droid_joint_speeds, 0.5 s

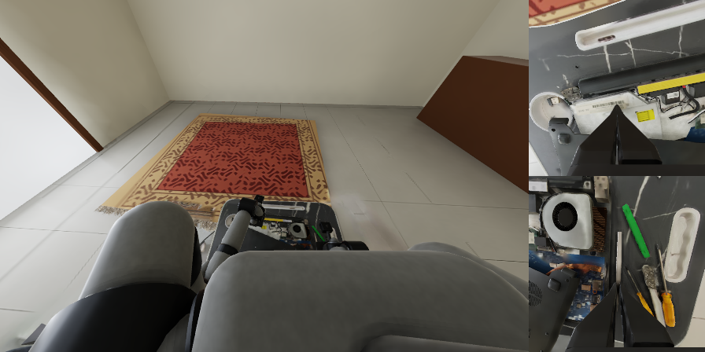R joints 46 22 3 -138 15 68 2, 288 -188 31, 32 10 -94, 3 -99 -10, 5. L joints 15 11 -18 -109 1 75 1, 425 102 34, 26 -8 -96, -30 -95 0, 0. Torso joints 286. Base. Camera 65 59 736, 70 0 -72, 0 -100 0

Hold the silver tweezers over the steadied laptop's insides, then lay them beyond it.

[-0.31, 0.00, -0.30, 0.01, -0.06, 0.26, 0.11, 1.00, 0.00, 0.00, 0.00, 0.00, 0.00, 0.00, 0.00, 1.00, 0.000, 0.000, 0.000, 0.000]
